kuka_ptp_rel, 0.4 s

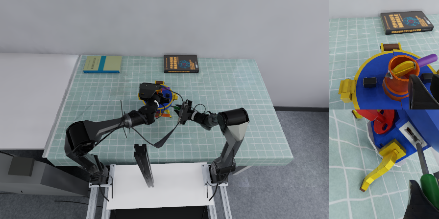R joints 12 107 -31 -41 -52 -35, 352 -101 92, 65 67 -36, 66 -26 71, 26. L joints -62 92 -68 70 46 -92, 347 14 249, 86 -16 -49, -17 -98 1, 18. Camera -194 -8 968, 52 -2 -85, -1 -100 2

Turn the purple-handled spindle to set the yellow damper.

R: PTP_REL {A1 -3.39, A2 -4.61, A3 4.04, A4 -4.10, A5 -0.41, A6 1.51}
R: GRIP(27.2)
L: GRIP(16.7)
